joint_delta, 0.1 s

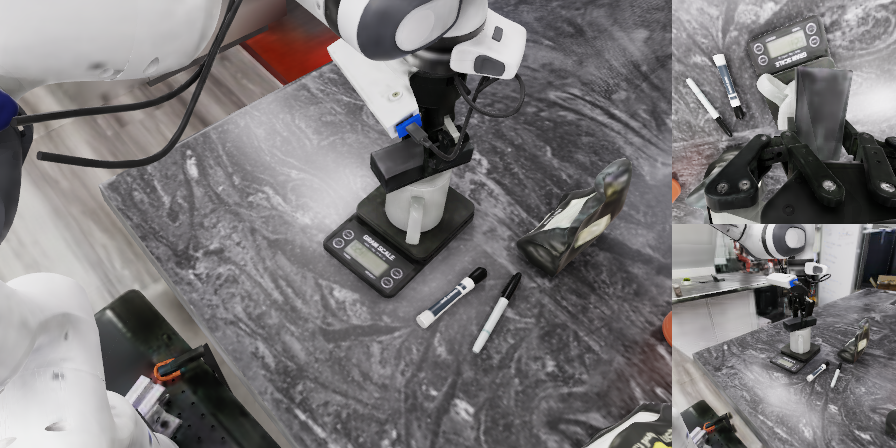R joints -26 -10 21 -123 4 114 11, 499 -27 147, -2 -1 -100, 30 95 -1, 48. Camera 45 -351 779, 39 42 -82, 72 -69 0

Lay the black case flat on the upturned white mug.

R500501496493503515487460
